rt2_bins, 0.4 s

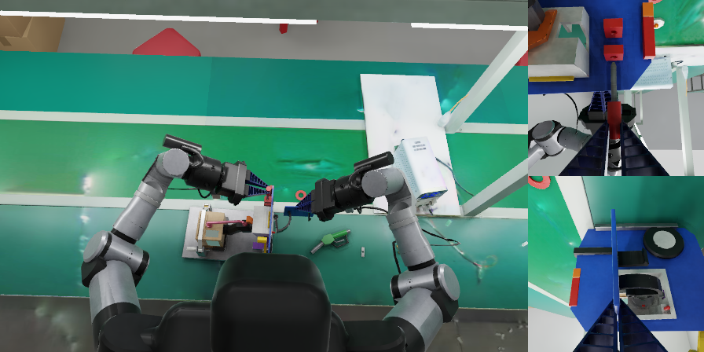R 400 -118 183, 1 64 -77, -100 0 0, 4. L 430 -21 243, -4 -86 -51, 100 -5 0, 13. Camera 30 -11 1227, 41 0 -91, 3 -100 1

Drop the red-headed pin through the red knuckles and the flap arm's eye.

0 125 133 128 128 128 128 255 128 128 128 128 129 128 255
